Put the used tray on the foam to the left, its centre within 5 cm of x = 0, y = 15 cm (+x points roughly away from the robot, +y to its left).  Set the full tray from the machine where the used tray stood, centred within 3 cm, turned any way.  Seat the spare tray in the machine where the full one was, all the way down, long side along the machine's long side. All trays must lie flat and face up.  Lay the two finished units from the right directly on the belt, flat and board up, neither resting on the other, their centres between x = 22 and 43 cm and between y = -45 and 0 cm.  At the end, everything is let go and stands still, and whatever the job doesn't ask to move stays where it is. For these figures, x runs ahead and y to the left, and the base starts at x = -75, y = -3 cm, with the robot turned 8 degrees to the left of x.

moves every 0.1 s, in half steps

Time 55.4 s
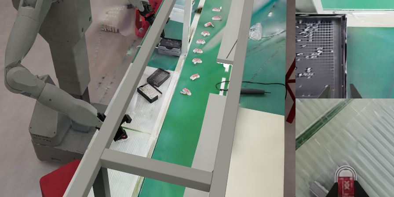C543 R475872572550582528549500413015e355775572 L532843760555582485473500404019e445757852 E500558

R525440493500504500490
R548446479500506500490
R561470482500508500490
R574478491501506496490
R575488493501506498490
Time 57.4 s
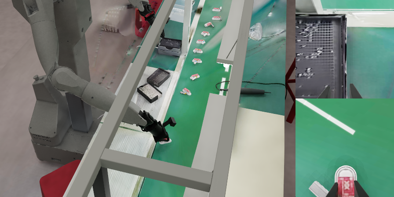C543 R532867560554583515526500404015e406788590 L532843760555582485473500404019e445757852 E500558

R568492491501506498490
R560498493
R545498497501504498490
R526504497
R512512499
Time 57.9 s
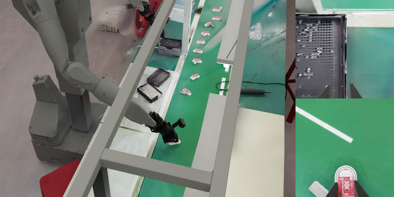C543 R543869560555582514524501403015e421786597 L532843760555582485473500404019e445757852 E500558

R503518495
R503514495
R505506495
R508496498
R508498500
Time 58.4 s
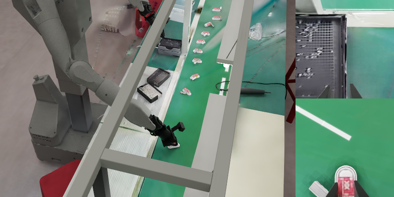C543 R542874559555582513523500403015e424786599 L532843760555582485473500404019e445757852 E500558

R506504500
R503506497
hold
hold
R502496499
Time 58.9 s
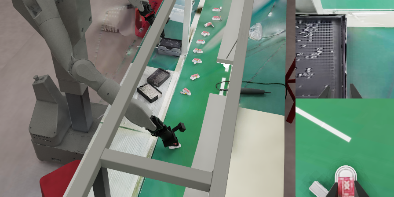C543 R543875559556582514523500403015e427785601 L532843760555582485473500404019e445757852 E500558

R499496498
R499496498
R499496498
R501494498
R501496498
R499496498
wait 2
R501496498
R501494496
R499494498
hold
R499498498500500500520
R500498500500500500520
R499496498500500500516
R499496498
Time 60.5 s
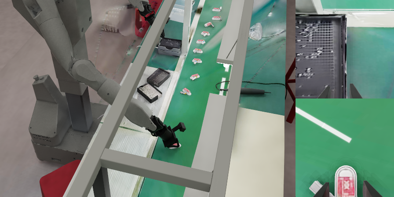C543 R543874559556582514523500403033e426785601 L532843760555582485473500404019e445757852 E500558

R501496498
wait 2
R493472498
R489446497
R469434492499496498507
R443442480500496500507
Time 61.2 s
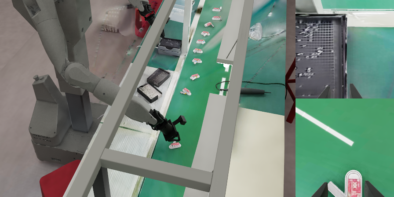C543 R543864561556581516526500404037e417786594 L532843760555582485473500404019e445757852 E500558

R422474479499494502500
R420498486499494502500
R424506493501492502500
R425510499501492502500
R430504500500492500500
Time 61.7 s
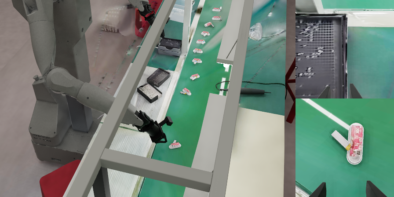C543 R525863559554582518532500405039e398786584 L532843760555582485473500404019e445757852 E500558

R431502497500490500500
R428502492500490500500
R429498488500492500500
R429500489500492500500
R429502496500492500500
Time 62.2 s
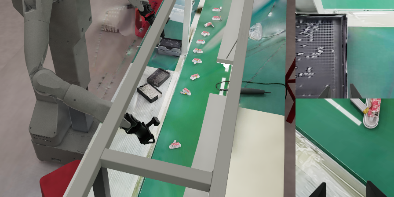C543 R509863558553582522539500408039e383784578 L532843760555582485473500404019e445757852 E500558

R429504498501492502500
R429504498501490502500
R431500495500490500500
R431498495500492500500e443480486
R428500494501492502500e443480488
